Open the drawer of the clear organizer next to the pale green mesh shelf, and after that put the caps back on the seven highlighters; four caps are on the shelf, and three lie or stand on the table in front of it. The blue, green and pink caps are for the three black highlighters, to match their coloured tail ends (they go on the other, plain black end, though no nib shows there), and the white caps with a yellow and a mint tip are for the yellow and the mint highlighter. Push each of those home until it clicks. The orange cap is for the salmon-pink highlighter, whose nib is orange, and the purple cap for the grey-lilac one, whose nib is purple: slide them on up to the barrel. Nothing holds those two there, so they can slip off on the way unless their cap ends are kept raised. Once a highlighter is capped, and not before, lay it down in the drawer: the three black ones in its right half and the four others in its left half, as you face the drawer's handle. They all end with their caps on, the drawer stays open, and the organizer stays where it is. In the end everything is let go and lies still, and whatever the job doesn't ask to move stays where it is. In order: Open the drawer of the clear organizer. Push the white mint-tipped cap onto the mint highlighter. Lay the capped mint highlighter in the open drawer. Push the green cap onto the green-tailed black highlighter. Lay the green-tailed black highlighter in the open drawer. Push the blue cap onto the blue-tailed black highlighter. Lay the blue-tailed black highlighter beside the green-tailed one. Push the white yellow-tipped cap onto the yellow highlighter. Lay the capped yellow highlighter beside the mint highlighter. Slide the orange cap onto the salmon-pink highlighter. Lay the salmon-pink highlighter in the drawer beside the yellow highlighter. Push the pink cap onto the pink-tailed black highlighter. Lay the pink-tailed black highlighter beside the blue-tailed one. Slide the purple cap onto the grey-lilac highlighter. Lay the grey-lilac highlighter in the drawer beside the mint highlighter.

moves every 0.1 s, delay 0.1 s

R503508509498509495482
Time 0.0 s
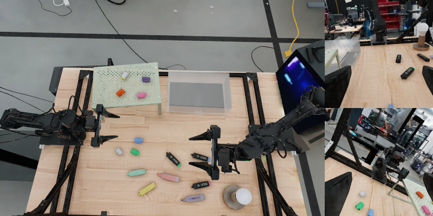C566 R522682291400503501500453588080 L452712325600507497496505400080

R506516518497517490482
R510526529493527486489
R512532536491532483500
R513534537488534483500
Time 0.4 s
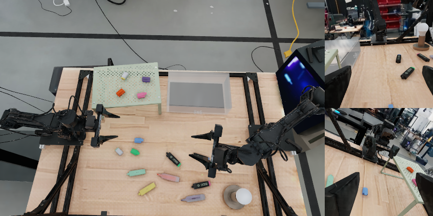C566 R524687297403514521512456589063 L452712325600507497496505400080

R513533537486535485500
R514533536484535487500
R514533536483535489500
R514533535482535491500
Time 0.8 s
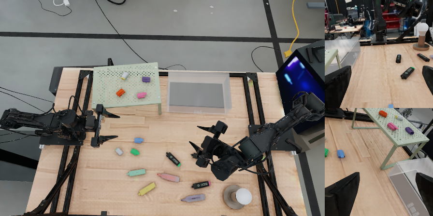C566 R530702314434544561552468580063 L452712325600507497496505400080

R514533534481534492500
R514533533479535496500
R513534533479535498500
R513533533479534501500
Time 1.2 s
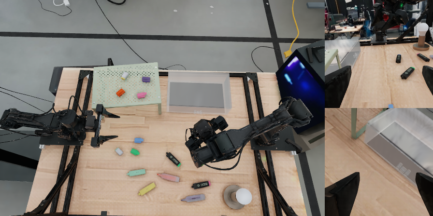C566 R536715327472567569583481553063 L452712325600507497496505400080

R513533533479534502500
R512531530481531504500
R511529526483529506500
R508521519489521505500
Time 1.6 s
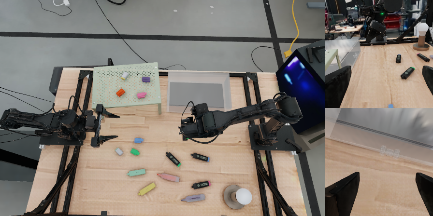C566 R541728340498584555599494513063 L452712325600507497496505400080

R506515514492515504500
R503507506496508502500
R501503502499503501500
hold
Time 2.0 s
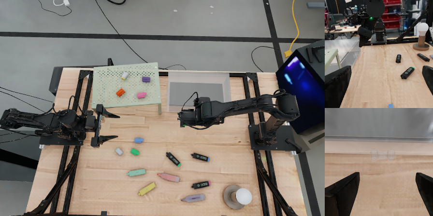C566 R542733345503589546600499495063 L452712325600507497496505400080

hold
hold
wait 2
R499512509500500500495
R497524517500500500495
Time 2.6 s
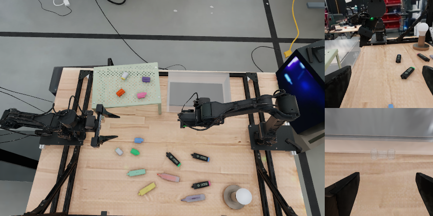C566 R542733345503588547600499495063 L452712325600507497496505400080

R498528520
R498527517
R500521513499501500500
R500516509
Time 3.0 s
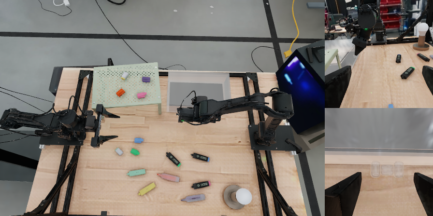C566 R542744352503588547600500494059 L452712325600507497496505400080

R499508504500500500460
R500503501500500499460
R499500500500500500460
R499500500500500500460
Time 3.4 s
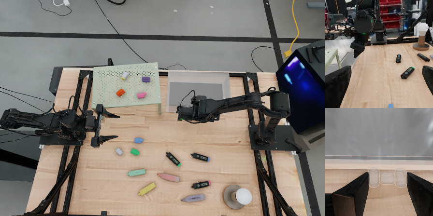C566 R542747354504589546600499493041 L452712325600507497496505400080

R499499500500500500460
R500500500500500500460
hold
hold
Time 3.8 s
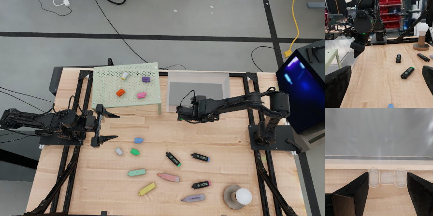C566 R542747354504589546600500493041 L452712325600507497496505400080

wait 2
R499500484 L493505491500506507466
R498499468 L485510483500512513466
R496499456 L480524477502519522477
R497500454 L478535475503523527495
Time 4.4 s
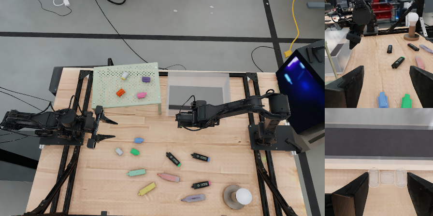C566 R541747346504588547600499493041 L448716321597520486485504401049

R497499453 L482543479506526528500
R498499453 L486548484508526528500
R497500456 L491544491509524523500
R497500459 L494540495510521521500
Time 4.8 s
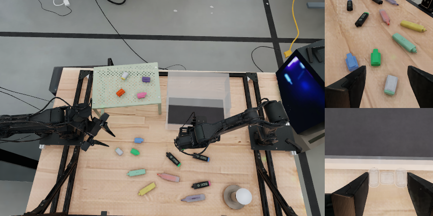C566 R540747327503588547600500493041 L441732313573556460452499412046

R498500468 L497529498508515514500
R498500476 L499520499506510510500
R499500489 L500511500503505505500
R499500496 L500503500
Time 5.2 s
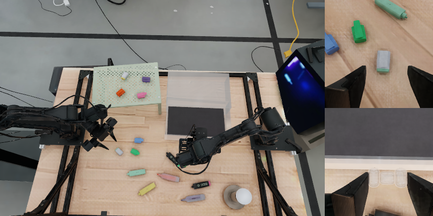C566 R539747316503588547600500494041 L439743313551572454436496423046

hold
hold
hold
hold
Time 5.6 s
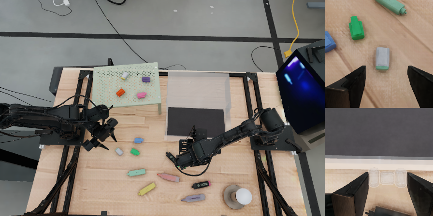C566 R539747315503588547600500493041 L439744313550573454436496424046

R500500499500500500517 L506510496500502500500
R500499499500500500517 L513521492500504500500
R499486492500491500516 L514524491500504500500
R498471485500482500500 L511523493
R492456475501471501489 L507518495500501500493
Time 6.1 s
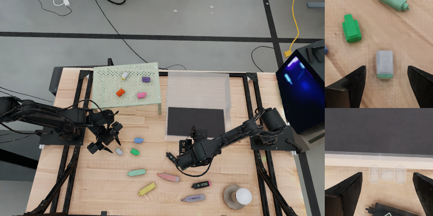C566 R539743313500588547600500500057 L443751310548573451432496427046

R487449468501465500488 L505514496500500500493
R467462467501463500492 L502508498500500500460
R450479469501463500500 L501503499500500500460
R439500475501463501500 L500500500500500500472
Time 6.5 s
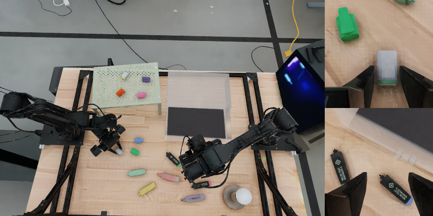C566 R530727301479588542589499546046 L445756309548573451432496427025

R436511479501462501500 L500500500500500500478
R436518481501463500500 L503485502502497501478
R436518481500463500500 L505470503503493503478
R437517481500463501500 L511452507504489505490
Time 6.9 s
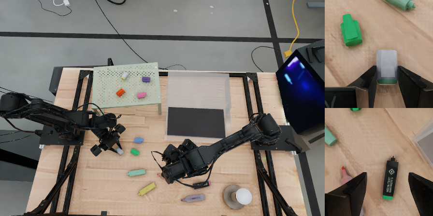C566 R508732294462588529559499581046 L446754309549573452432497427022

R437516481500463501500 L517442509504486506490
R443515482501466501500 L521436511504486506490
R449513483500469501500 L521437511504485507490
R463511488500477500500 L522437512504485507490
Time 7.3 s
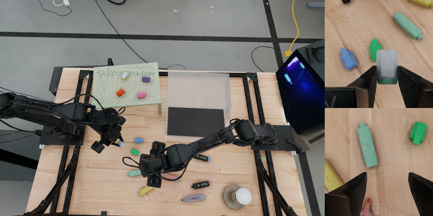C566 R482740286453588503507500600046 L452729312549581467448497415022

R473507491500484500500 L522438512504485507490
R488504497500493500500 L520446512503487507490
R497501498 L518452510502489506490
L513465507501492505490
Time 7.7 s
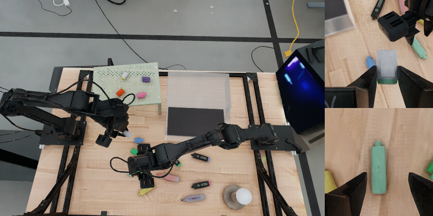C566 R473743284453588494488501599046 L461706317546587481465498406022

L510474505502494503490
L505488502501497502490
L501496501
hold
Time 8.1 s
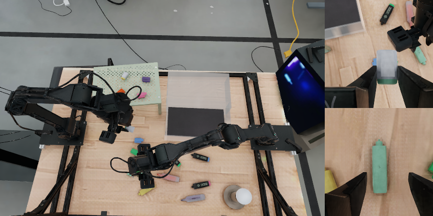C566 R473743284453588493488501599046 L465697318543589486472498404022

hold
hold
R500511497500498500500
R501522494500497500500
R500527495
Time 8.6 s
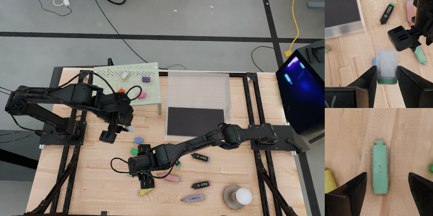C566 R473745283453588493488501599046 L465697318543589486472498404022

R499526497500498500500
R499519498500498500494
R498514499500499500494
R499508500500500500460
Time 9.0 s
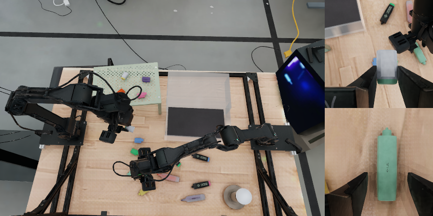C566 R473755282453588492485501599043 L465697318543589486472498404022

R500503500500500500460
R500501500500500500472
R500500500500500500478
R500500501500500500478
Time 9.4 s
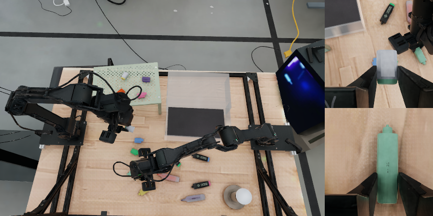C566 R473756282453588492485501599023 L465698318543589486472498404022

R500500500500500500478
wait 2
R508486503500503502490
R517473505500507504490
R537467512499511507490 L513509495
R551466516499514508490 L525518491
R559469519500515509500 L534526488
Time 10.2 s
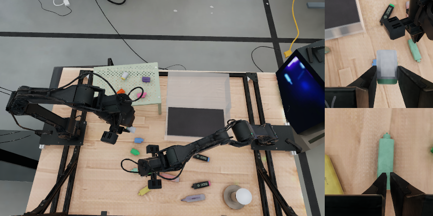C566 R483745285447585497495501600002 L467700317543589486472498404022

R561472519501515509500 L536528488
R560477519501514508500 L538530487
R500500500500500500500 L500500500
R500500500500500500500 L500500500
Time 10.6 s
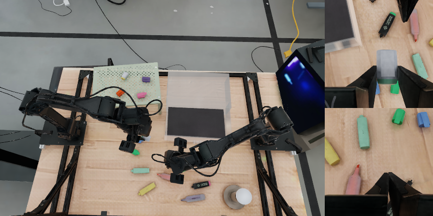C566 R503735291439578509514500599000 L480709313543589486472498404022

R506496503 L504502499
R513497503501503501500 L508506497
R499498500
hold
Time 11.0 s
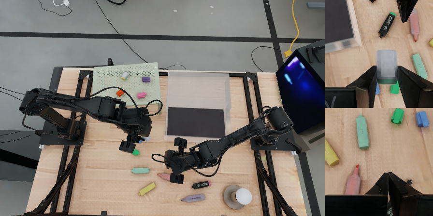C566 R504735291439578509514500599000 L480710313543589486472498404022

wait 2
R482504495499498497540 L487493502
R464508489499495494540 L473486504
R449511485499494491536 L462480505
R444514483498493489516 L457479506
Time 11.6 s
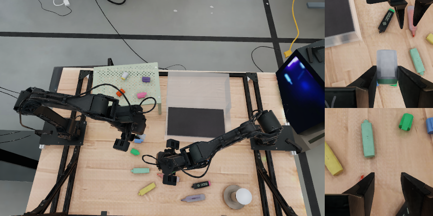C566 R494737289443582506510500599035 L473706314543589486473498404022

R455511486499494492505 L465483506
R469508490499496494500 L475488504
R485505495500498497500 L489494501
R496502498 L496498500
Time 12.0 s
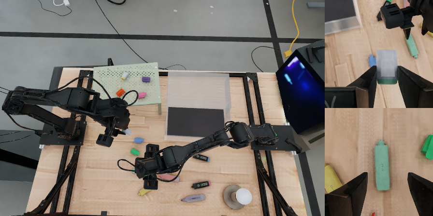C566 R478742284451587501503501600045 L461699316543589486473498404022

hold
hold
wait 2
R499513499500498500500
R498525500500496500500
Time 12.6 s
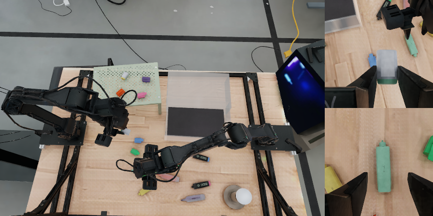C566 R478742284452588500503501600045 L460699316543589486473498404022

R498530499500496500500
R499528500500497500500
R499520500500499500495
R499516499500500500495
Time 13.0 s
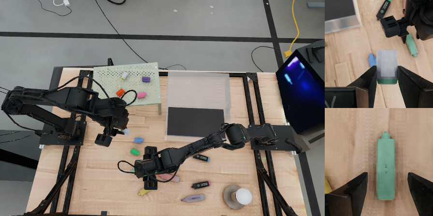C566 R477752284452588498499501600045 L460699316543589486473498404022

R500508499500500499460
R500503500500500500460
R500500500500500500472
R500500500500500500478
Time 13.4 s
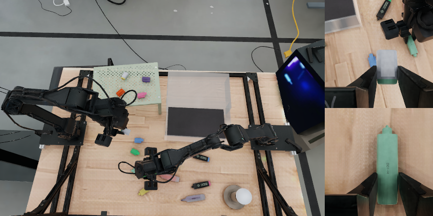C566 R477756284452588498498501600023 L460699316543589486473498404022

R500500500500500500478
R500500500500500500478
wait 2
R507487502499502502490
R515475505500505504490
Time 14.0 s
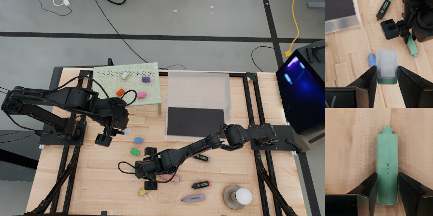C566 R478756284452588498498501600023 L460699316543589486473498404022

R533467510500508507490 L515509497
R546464514500510509490 L528516494
R555469517500511509490 L538524492
R557470518501512509490 L541526491
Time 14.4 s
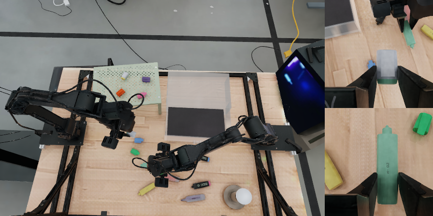C566 R491742288444583504509501600023 L467703314543589486472498404022

R555475517501511508490 L543526490
R552478516501510507490 L543526490
R544483514502508506490 L539524491
R537485512502507506490 L535521493
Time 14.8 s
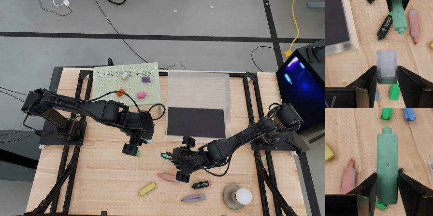C566 R512732294436576515523501597023 L484714310543589486472498404022

R527490509501505504490 L526516495
R519492506500504503490 L519512496
R509497503 L510506498
R503499501 L503502499
